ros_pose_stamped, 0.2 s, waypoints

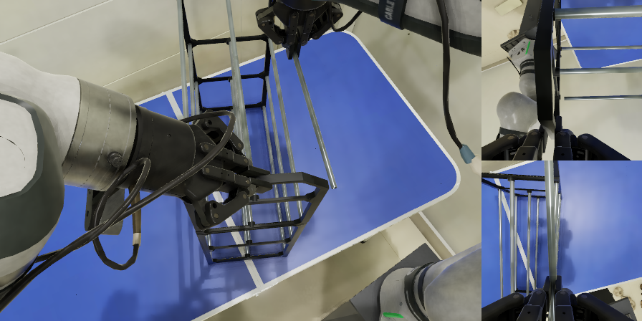R 460 -266 411, -2 1 -100, -41 -91 0, 8. L 273 -64 494, -36 -66 -66, 88 -48 0, 12. Camera 143 47 918, 35 -23 -91, -55 -84 0
right_pose: {position: {x: 0.4603, y: -0.2657, z: 0.4106}, orientation: {x: -0.977, y: 0.211, z: 0.013, w: 0.004}}
right_gripper: {position: 0.0083}
left_pose: {position: {x: 0.2730, y: -0.0641, z: 0.4942}, orientation: {x: 0.784, y: 0.462, z: -0.356, w: 0.212}}
left_gripper: {position: 0.0125}

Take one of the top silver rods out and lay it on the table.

right_pose: {position: {x: 0.4318, y: -0.2590, z: 0.4114}, orientation: {x: -0.978, y: 0.207, z: 0.001, w: 0.001}}
right_gripper: {position: 0.0001}
left_pose: {position: {x: 0.2721, y: -0.0629, z: 0.4932}, orientation: {x: 0.783, y: 0.466, z: -0.356, w: 0.209}}
left_gripper: {position: 0.0000}
